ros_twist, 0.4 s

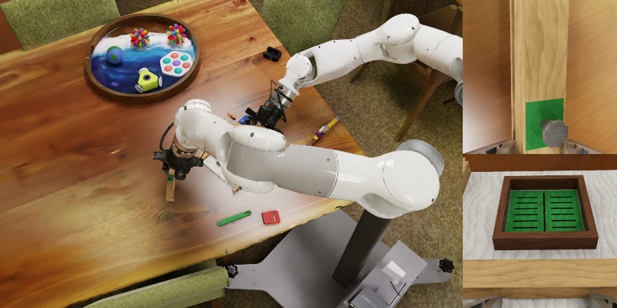R 454 129 18, -2 85 -53, 100 3 0, 43. L 540 382 49, 23 23 -94, 66 67 33, 22. Camera -33 693 1204, 36 -36 -86, -71 -70 0

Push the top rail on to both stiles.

right_twist: {linear: {x: 0.000, y: 0.000, z: 0.000}, angular: {x: 0.00, y: 0.00, z: 0.00}}
right_gripper: {position: 0.044}
left_twist: {linear: {x: -0.044, y: -0.040, z: -0.002}, angular: {x: 0.01, y: 0.02, z: 0.40}}
left_gripper: {position: 0.000}
